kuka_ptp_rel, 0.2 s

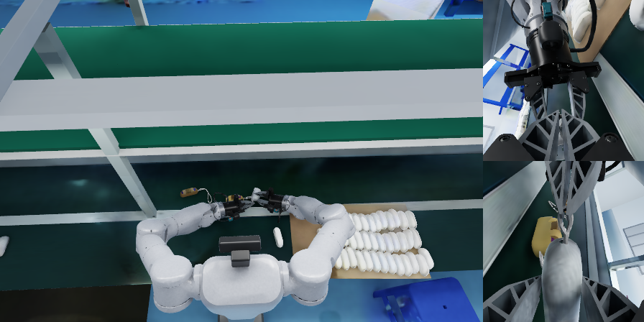R joints -26 -52 -36 -56 -6 -39 -35, 484 -97 69, 43 86 -29, 46 7 88, 30. L joints 39 -60 10 -67 18 -28 21, 440 -73 94, 30 -93 -20, -42 6 -90, 2. Camera -173 9 1390, 55 -3 -83, -4 -100 0

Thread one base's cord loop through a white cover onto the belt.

R: GRIP(16.4)
L: PTP_REL {A1 0.03, A2 1.85, A3 0.14, A4 -3.24, A5 0.20, A6 1.45, A7 -0.20}
L: GRIP(0.0)
